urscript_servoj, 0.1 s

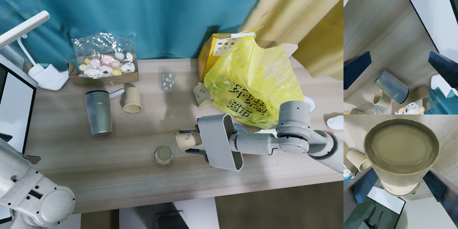R joints -37 72 29 -97 58 70 132, 409 -44 96, 22 56 -80, -87 -26 -42, 66. L joints 20 107 50 81 -123 126 -97, 412 429 178, 2 1 -100, 64 77 2, 94. Camera 312 75 704, 30 -12 -94, -10 -99 10
servoj([-0.6410, 1.2640, 0.4983, -1.6853, 1.0120, 1.2194, 2.3022]) # right
rq_move(76) # right
servoj([0.3475, 1.8720, 0.8795, 1.4176, -2.1458, 2.1977, -1.6845]) # left
rq_move(0) # left

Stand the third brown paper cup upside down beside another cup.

servoj([-0.5841, 1.3014, 0.4438, -1.7167, 0.9517, 1.2852, 2.2774]) # right
rq_move(84) # right
servoj([0.3425, 1.8735, 0.8806, 1.4134, -2.1443, 2.1995, -1.6878]) # left
